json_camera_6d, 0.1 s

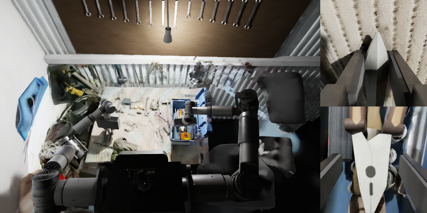R 158 131 1394, -2 23 97, 100 -7 4, 46. L -362 196 1423, -3 74 67, 99 10 -6, 17. Camera 1319, 1 -54 -84
{"right": {"position": [0.158, 0.131, 1.394], "rotation": [-0.082, -0.971, 0.225, 0.996, -0.075, 0.040], "gripper": 0.046}, "left": {"position": [-0.362, 0.196, 1.423], "rotation": [0.109, -0.666, 0.738, 0.994, 0.095, -0.061], "gripper": 0.017}}

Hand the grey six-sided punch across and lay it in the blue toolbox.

{"right": {"position": [0.158, 0.131, 1.394], "rotation": [-0.082, -0.971, 0.225, 0.996, -0.075, 0.040], "gripper": 0.045}, "left": {"position": [-0.362, 0.196, 1.423], "rotation": [0.106, -0.666, 0.738, 0.994, 0.093, -0.059], "gripper": 0.000}}
